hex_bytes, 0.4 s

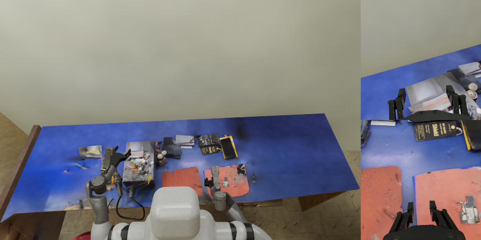R 156 1319 461, -10 71 70, 99 3 10, 29. L -354 1109 567, 25 30 92, 97 -1 -26, 72. Camera 1402, -2 82 57, 100 2 0

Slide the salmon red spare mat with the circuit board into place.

8F789D6C583A8EE84C978800800800800800800000
